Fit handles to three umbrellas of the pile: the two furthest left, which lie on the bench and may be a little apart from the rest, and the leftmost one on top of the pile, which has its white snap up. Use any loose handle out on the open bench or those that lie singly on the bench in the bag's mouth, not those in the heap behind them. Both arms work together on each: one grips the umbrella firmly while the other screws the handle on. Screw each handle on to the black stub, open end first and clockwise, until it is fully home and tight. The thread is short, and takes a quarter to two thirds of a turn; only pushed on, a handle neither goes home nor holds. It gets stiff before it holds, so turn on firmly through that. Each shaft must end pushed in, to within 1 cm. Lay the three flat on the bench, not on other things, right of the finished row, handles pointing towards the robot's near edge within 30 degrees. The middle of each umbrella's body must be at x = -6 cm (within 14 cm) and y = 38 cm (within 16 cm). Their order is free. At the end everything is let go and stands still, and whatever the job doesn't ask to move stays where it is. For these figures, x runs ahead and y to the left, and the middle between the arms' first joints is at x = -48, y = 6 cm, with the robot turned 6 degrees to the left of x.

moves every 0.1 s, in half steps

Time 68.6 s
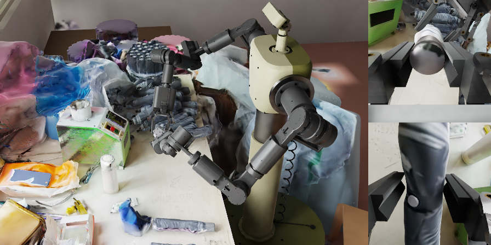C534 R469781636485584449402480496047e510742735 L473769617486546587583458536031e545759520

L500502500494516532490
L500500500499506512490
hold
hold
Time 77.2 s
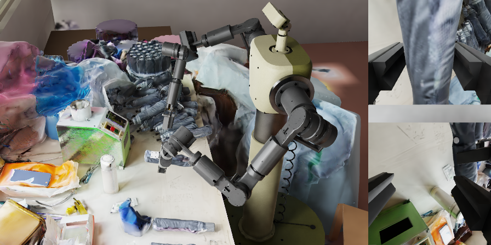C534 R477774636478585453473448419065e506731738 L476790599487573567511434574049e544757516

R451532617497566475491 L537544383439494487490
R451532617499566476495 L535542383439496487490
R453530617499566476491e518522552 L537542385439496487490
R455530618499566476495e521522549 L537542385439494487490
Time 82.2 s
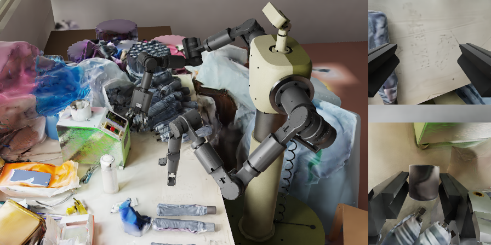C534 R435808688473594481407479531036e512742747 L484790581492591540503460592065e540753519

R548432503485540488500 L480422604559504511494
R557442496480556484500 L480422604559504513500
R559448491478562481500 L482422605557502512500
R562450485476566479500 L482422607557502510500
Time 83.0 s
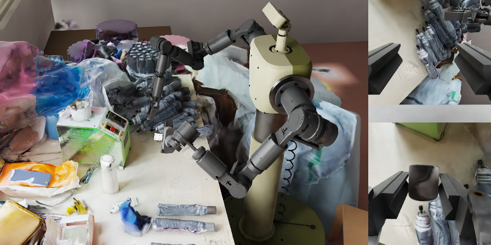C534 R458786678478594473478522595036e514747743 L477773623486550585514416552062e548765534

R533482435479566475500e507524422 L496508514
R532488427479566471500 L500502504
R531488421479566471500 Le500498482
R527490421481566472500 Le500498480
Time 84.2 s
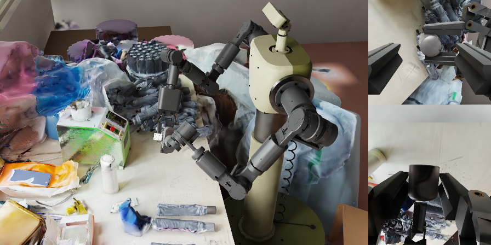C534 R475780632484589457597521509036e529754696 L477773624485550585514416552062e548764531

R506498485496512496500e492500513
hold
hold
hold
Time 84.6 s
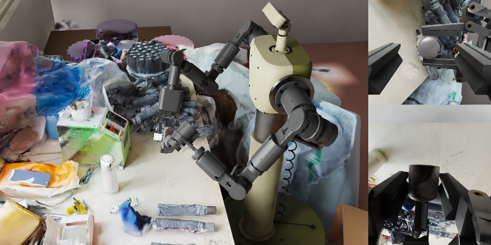C534 R475780631484589456598520506036e528754697 L477773624485550585514416552062e548764531

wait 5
L501508512
L501516524
L498524536
L495528544
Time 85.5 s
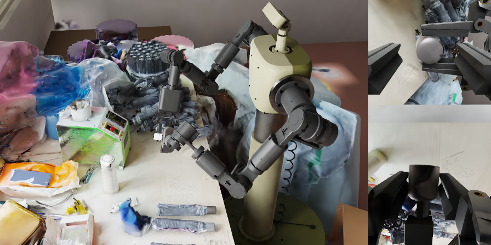C534 R475780631484589456598520506036e528754697 L476777630485550585514416552062e548765533

L496520536
L495512524e496498496
L497506510e497498488
hold
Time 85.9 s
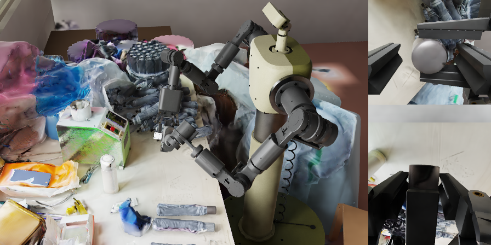C534 R475780631484589456598520506036e528754697 L476780634486550585514416552062e547764535

L500500500500500500460
L500500500500500500460
L500500500500500500460
L500500500500500500468
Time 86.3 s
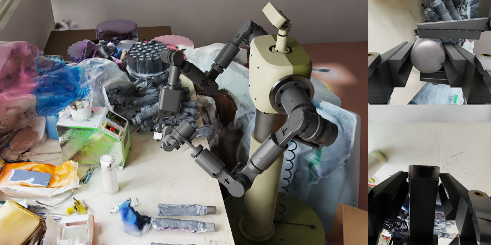C534 R475780631484589457598520506036e528754697 L476780634486550585514416552032e547764535

L500500500500500500469
L500500500500500500469
L500500500500500500469
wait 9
R500494502500500500522
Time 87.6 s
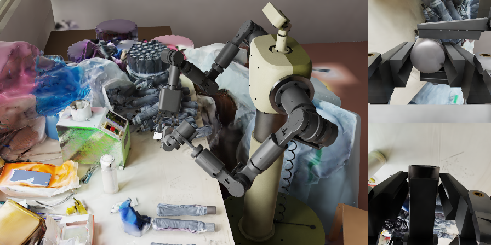C534 R475780631484589457598520506038e528754697 L476780634486550585514416552032e547764535

R501490506500500500522
R508468521502496500517
R516450534504492500505e460474530
R527472547510468503500e454476551 L502490486e499496476
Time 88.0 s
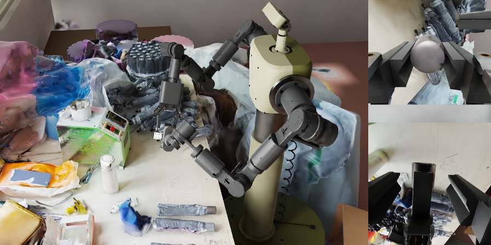C534 R477773637486590458597522514056e523750701 L476779634486550585514416552031e547764534

R535500562517444506500 L505480474e498494466
R541512567521436508500 L507464457500498498490
R545518567523432509500 L510454443502496496490
R543518569523432509506 L506458446504488480490
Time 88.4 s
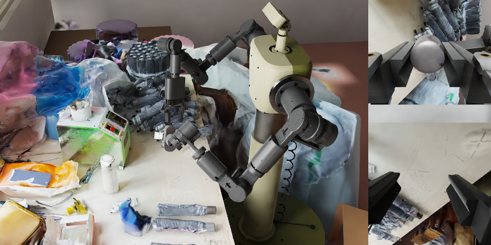C534 R487776650499595469575521563057e516747711 L477771624485549586508414551031e547763527

R541518569523432509506 L503462456506480464490
R541520569525432509506 L498466468510470451490
R543520569525432509500 L495470473511462437490
R543518569523434507500e481480546 L497470477511462435490
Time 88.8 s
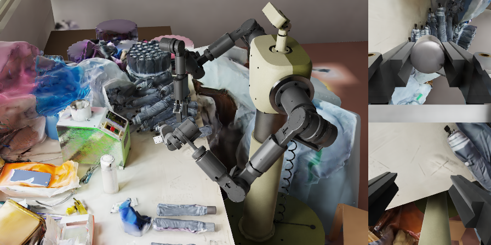C534 R496780665504599488530510595061e513744719 L477765617484550585459418540031e545761525

R541518569523432509500e480478550 L495470477511462437490
R541518569523430509505 L495472477511462437490
R543518567523432509505 L495472477513462435490
R537524563521438508505 L497470477513462435490
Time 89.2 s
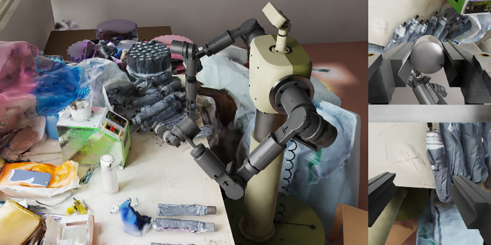C534 R506784680498600507477493597064e510741728 L476758612484549585415449513031e543758526

R532530558521444508500e489478545 L497470477511462435490e486488517
R523546545515460506500e492480551 L494470479511462437490e486486519
R512558534510472503500 L494470479511462437490
R503570523504486500500 L496474481510468445490
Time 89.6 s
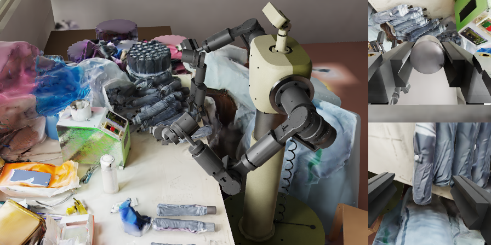C534 R510795688491598515451483586065e510740737 L475752607484550585402497483031e540755529

R499578512 L496478483509472453490
R497556508 L497486490505484472490
R499534506e502500516 L498494496503494490490
R500516502e497492510
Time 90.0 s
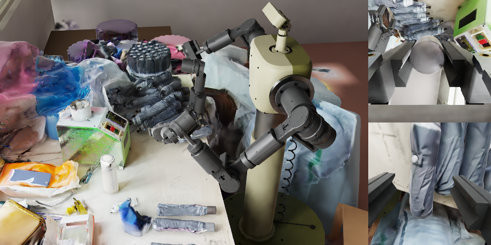C534 R510806690491598515451483585065e513744742 L474749605483550585405516472031e539754530

hold
hold
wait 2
R509504505500502498500
R519508510502502496500
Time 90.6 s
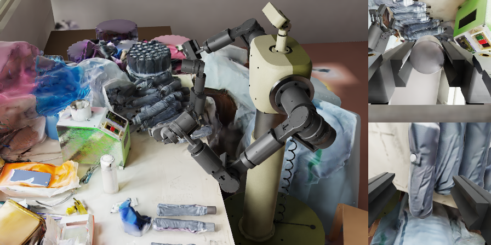C534 R510806690492598515452483586065e513744743 L474749605483549585405516472031e539754530

R538516522503504490506
R555524530504506484506
R558528535506506485508
R558528535506506485506
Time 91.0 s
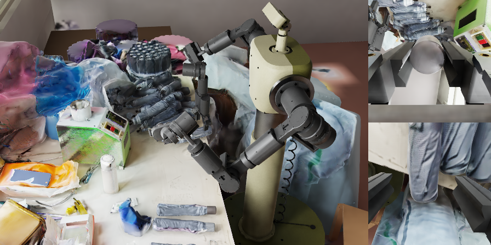C534 R521811697503598519454485587071e516748747 L474749605483549585405516472031e539754530

R538532524503502490500e509506525
R517536514500500496500e505498523
R507536511
R503536508
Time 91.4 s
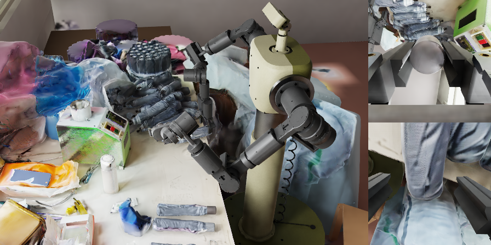C534 R526819700507598519453486587072e518750751 L474749605483549585405516472031e539754530

R503534508
R503532506
R504524504
R502516504
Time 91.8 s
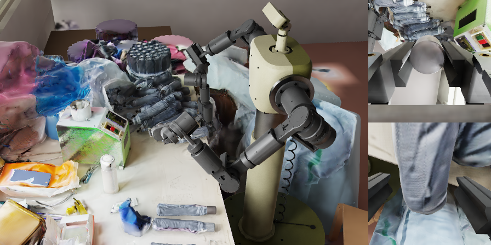C534 R526824701507598519453486587072e520751753 L474749605483549585405516472031e539754530

R500506502e494490503
Re492488501
hold
hold
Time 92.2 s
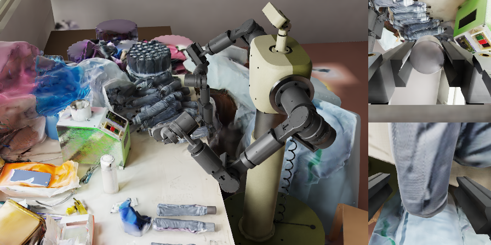C534 R526825701507598520453486587072e520751754 L474749605483549585405516472031e539754530

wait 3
R500500500500500500495
R500500500500500500495
R500500500500500500495
R500500500500500500492
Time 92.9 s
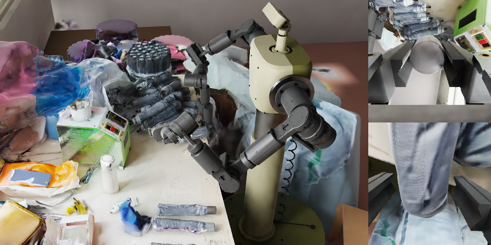C534 R526825701507598520453486587067e520751754 L474749605483549585405516472031e539754530

R500500500500500500492
R500500500500500500492
R500500500500500500492
R500500500500500500492
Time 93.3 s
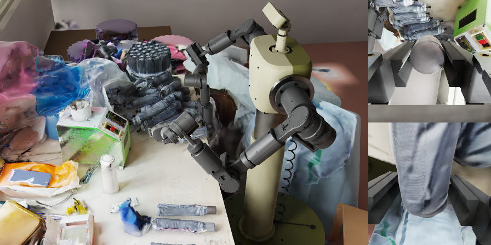C534 R526825701507598520453486587055e520751754 L474749605483549585405516472031e539754530

R500500500500500500492
R500500500500500500492
R500500500500500500492
R500500500500500500492
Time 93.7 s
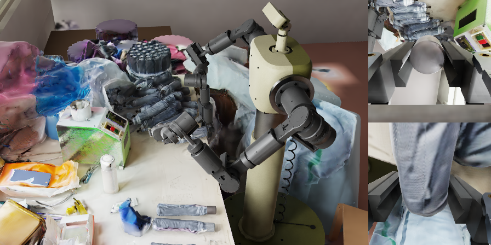C534 R526825701507598519453486587050e520751754 L474749605483549585405516472031e539754530

R500500500500500500492
R500500500500500500495
R500500500500500500506
R502500496
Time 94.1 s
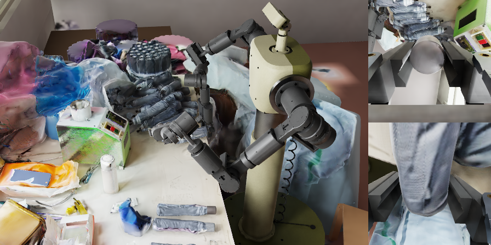C534 R526825701507598519453486587050e520751753 L474749605483549585405516472031e539754530

R505500491
R510500479
R513500471
R504500466
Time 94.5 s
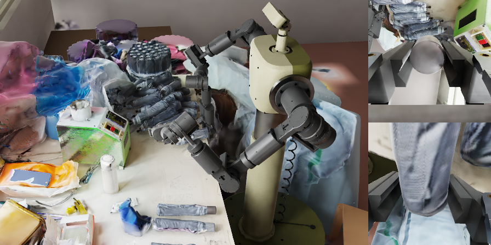C534 R528825697507598520454486587050e519752749 L474749605483549585405516472031e539754530

R494500467
R493500475e489490477
R494500483e490490485
R495500491
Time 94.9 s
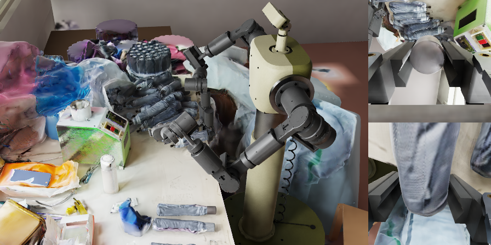C534 R527825693507598520453486587050e518751745 L474749605483549585405516472031e539754530

hold
R500500498500500500527
R500500498500500500527
R500500500500500500520
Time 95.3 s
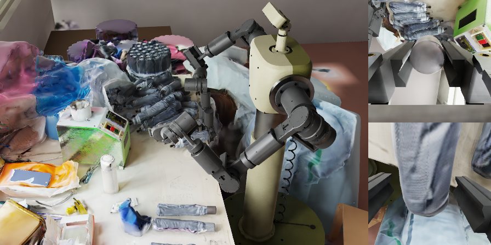C534 R527825692507598520453486587073e518751744 L474749605483549585405516472031e539754530

R500500500500500500505
hold
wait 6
R492500497
R483502492498500502500
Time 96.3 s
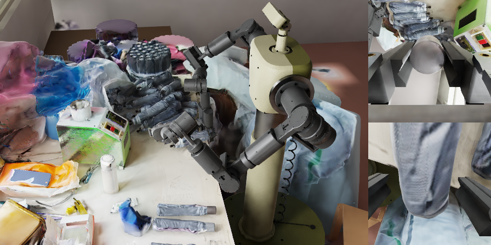C534 R526826692507598520453486587075e518751744 L474749605483549585405516472031e539754530

R466502482495500506500
R452502477493500509500
R445502472493498509496
R443502471493498509500
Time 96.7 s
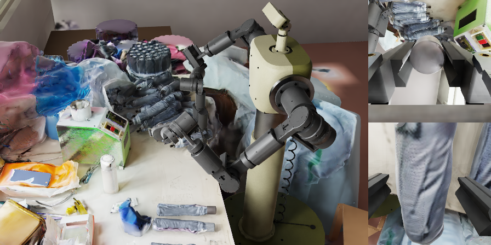C534 R516826687501599515453487587074e516749744 L474749605483549585405516472031e539754530

R445502472493500509495
R447502474493500507500
R462502480493498505500
R477502489
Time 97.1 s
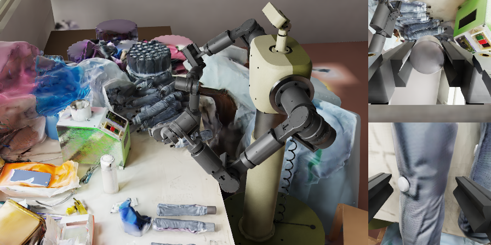C534 R506827682496599510453489588071e515748743 L474749605483549585405516472031e539754530

R489500495
hold
hold
hold
hold
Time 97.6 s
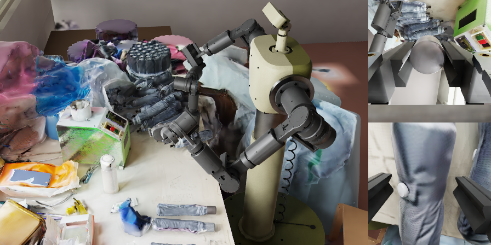C534 R505827681496599510453489588071e515747742 L474749605483549585405516472031e539754530

R500500500500500502460
R500500500500500502460
R500500500500500500460
R500500500500500500460
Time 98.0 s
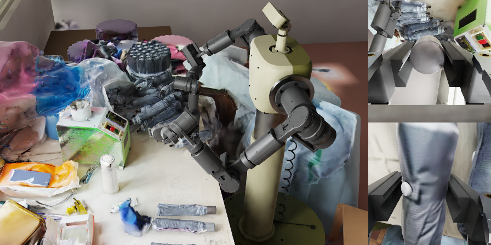C534 R505826681495599510453489588047e515747742 L474749605483549585405516472031e539754530

R500500500500500500460
R500500500500500500460
R500486500
R500474500
